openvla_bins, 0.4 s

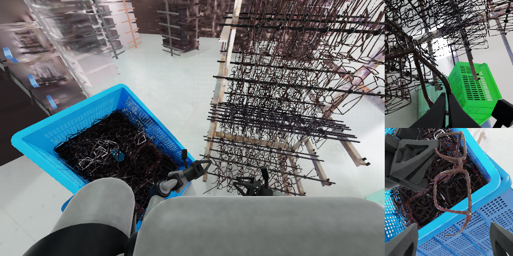R 200 239 596, -84 -25 48, 51 -3 86, 60. L 81 163 632, 84 -36 40, 21 -46 -86, 2. Base. Camera 1238, 0 -70 -72

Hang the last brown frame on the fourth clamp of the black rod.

111 131 133 117 115 129 171 129 128 127 128 129 128 0 128 128 128
